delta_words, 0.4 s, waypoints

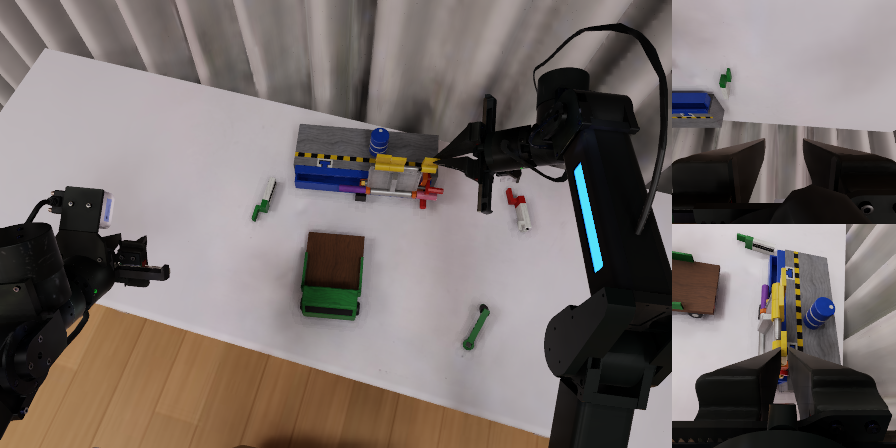R 164 599 362, -70 67 25, 10 -24 96, 4. L -276 562 212, 7 70 71, -100 0 10, 32. Camera 763, 0 92 39, 100 0 0

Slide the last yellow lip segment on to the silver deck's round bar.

R down 2 tipaway 0 close 4 L right 0 tipaway 0 open 1
